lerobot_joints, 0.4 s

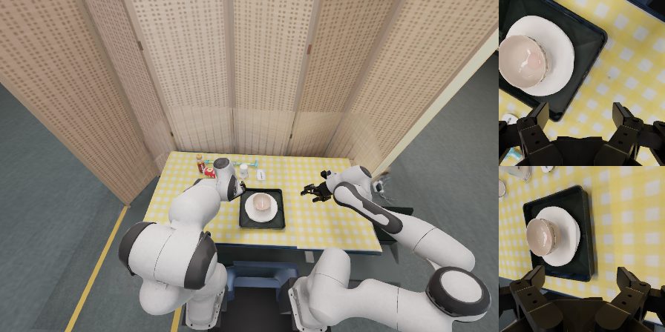R joints 64 -58 -81 -146 -31 126 -26, 423 -271 222, 7 53 -84, -12 -83 -54, 85. L joints 0 -14 -15 -151 -17 143 104, 422 127 208, 9 -14 -99, -49 86 -17, 75. Camera -119 53 1151, 63 0 -78, 3 -100 2
{"right_j1.pos": 63.6, "right_j2.pos": -58.4, "right_j3.pos": -80.9, "right_j4.pos": -146.3, "right_j5.pos": -31.3, "right_j6.pos": 126.3, "right_j7.pos": -26.3, "right_grip.pos": 100, "left_j1.pos": 0.4, "left_j2.pos": -14.5, "left_j3.pos": -15.2, "left_j4.pos": -151.5, "left_j5.pos": -17.0, "left_j6.pos": 143.3, "left_j7.pos": 103.7, "left_grip.pos": 89}

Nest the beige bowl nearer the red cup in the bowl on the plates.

{"right_j1.pos": 63.6, "right_j2.pos": -58.4, "right_j3.pos": -80.9, "right_j4.pos": -146.3, "right_j5.pos": -31.3, "right_j6.pos": 126.3, "right_j7.pos": -26.3, "right_grip.pos": 100, "left_j1.pos": 1.3, "left_j2.pos": -19.5, "left_j3.pos": -11.2, "left_j4.pos": -153.8, "left_j5.pos": -17.4, "left_j6.pos": 138.9, "left_j7.pos": 109.5, "left_grip.pos": 100}
